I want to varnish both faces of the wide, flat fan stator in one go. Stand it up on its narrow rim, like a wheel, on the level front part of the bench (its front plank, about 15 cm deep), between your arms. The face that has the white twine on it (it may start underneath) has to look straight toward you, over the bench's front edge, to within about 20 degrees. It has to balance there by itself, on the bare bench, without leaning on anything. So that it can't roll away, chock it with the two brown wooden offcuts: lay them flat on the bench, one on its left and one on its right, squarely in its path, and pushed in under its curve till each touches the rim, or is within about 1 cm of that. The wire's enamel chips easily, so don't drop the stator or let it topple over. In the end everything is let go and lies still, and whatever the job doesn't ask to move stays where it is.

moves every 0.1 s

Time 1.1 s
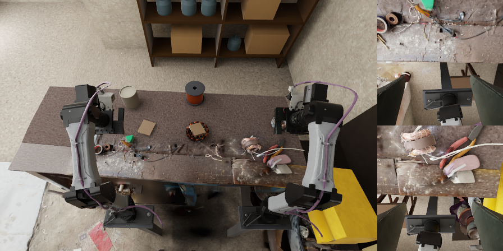C557 R593676352500590544600501497087 L417676355503589545600498497087

R488507506501498500500
R476514512502496501500
R466517514504495501500
R474509508504498500500
R475506506505499500500
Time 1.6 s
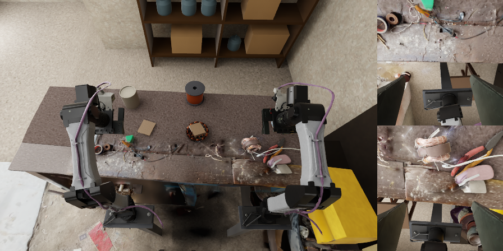C557 R584684357495589544600503504087 L417676355503589545600498497087

R473506509507498500500
R468510511506497500500
R476507507504498500500
R477508508504499500500
R474510512506498500500
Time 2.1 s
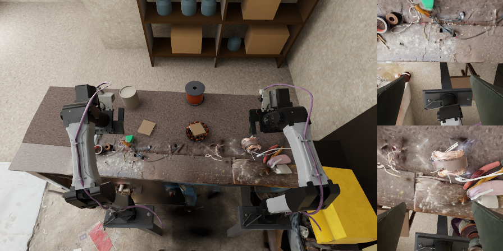C557 R572690363492587549599504510087 L417676355503589545600498497087

R468514514506497500500
R477509508504498500500
R477509509503499500500
R474512514504498500500
R467518517504497500500
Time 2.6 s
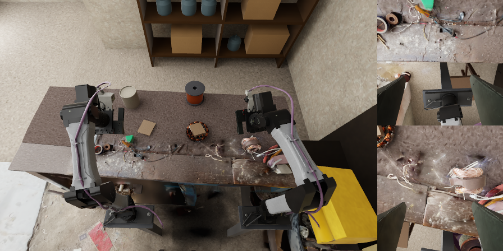C557 R559695368487583554598504517087 L417676355503589545600498497087

R476517511
R477517511501498499500
R474516514504498499500
R467518517504496500500
R476517510502497499500
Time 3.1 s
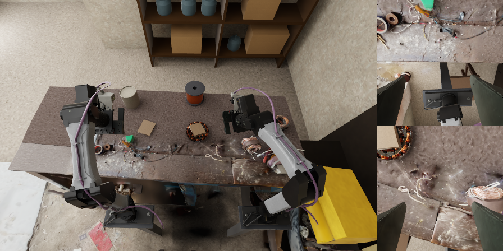C557 R547702374483581556597504524087 L417676355503589545600498497087

R477517511502498499500
R474516514503498499500
R467518517504496500500
R476517511502497499500
R476516511502497499500
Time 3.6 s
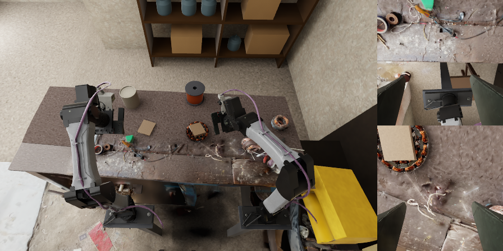C557 R536709379479579558596504529087 L417676355503589545600498497087

R472516514504497499500
R466518517504496500500
R475515512503497499500
R475513513503498500500
R471510518506497500500
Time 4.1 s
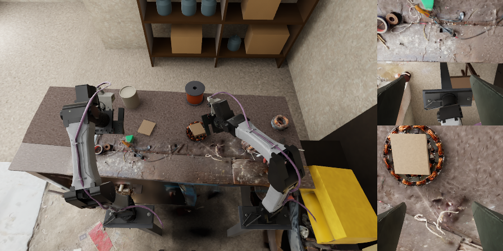C557 R525717384475577559594504535087 L417676355503589545600498497087

R466512519506496500500
R471508516505497500500
R475501516505497501500
R477496518506498502500
R477495518507498502500
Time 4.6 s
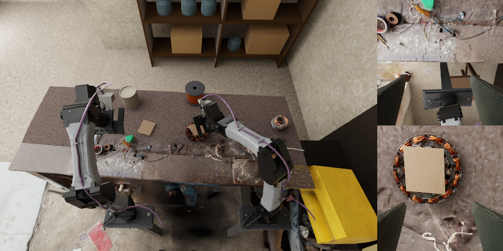C557 R515724388472575559592503539087 L417676355503589545600498497087

R479497514506498501500
R482497512505498500500
R484495512505498500500
R485493513505498501500
R486493512505498501500
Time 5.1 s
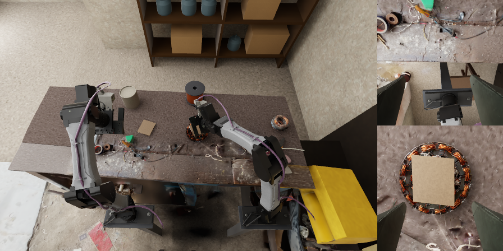C557 R511727390470575560591503541087 L417676355503589545600498497087

R486493511505498501500
R485493511505498501500
R487492510505498500500
R489491509505498500500
R491490508505499500500
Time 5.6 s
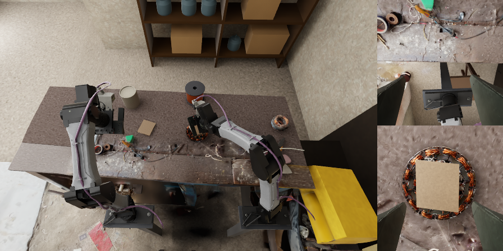C557 R509728391470574560591503542087 L417676355503589545600498497087

R492490508505499500500
R493490508505499500500
R493490508504499500500
R495492506503499500500
R497496503
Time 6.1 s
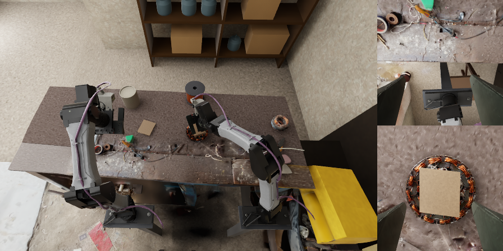C557 R507726393469572562590502543087 L417676355503589545600498497087

hold
hold
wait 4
R498508504499500500500
R497515506498501499500
R497519506497501498500
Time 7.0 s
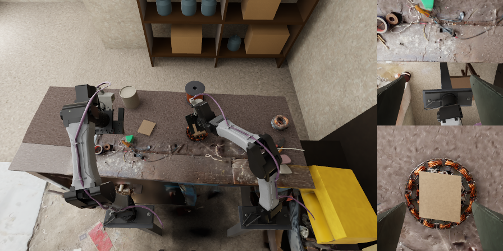C557 R506727394469572562590501543087 L417676355503589545600498497087

R499519504497501498500
R499514503
R500509503498501499500
R500508503
R500507502
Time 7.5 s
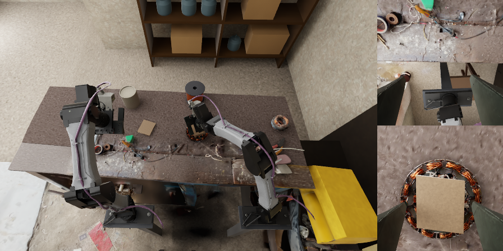C557 R505734396471574560590501543087 L417676355503589545600498497087

R502509500498500499500
R502509500
R502508500498501499500
R502505500
R502503500
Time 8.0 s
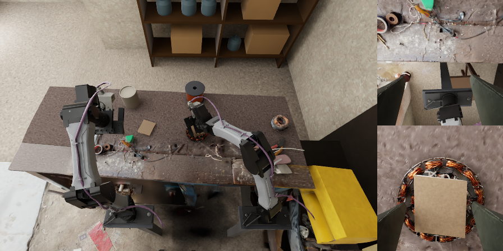C557 R505737396472576559590500543087 L417676355503589545600498497087

R502502500
R502502500
R502502499
R502502499
R502501499
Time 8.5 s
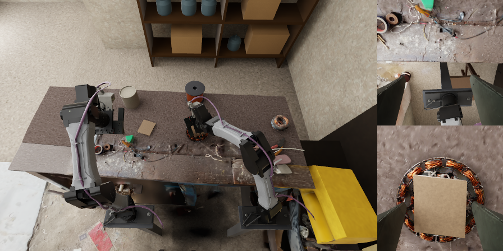C557 R505737396472576559590500543087 L417676355503589545600498497087

hold
R501501500499500500469
R501500500500500500469
R500500501500500500482
R500500500500500500490
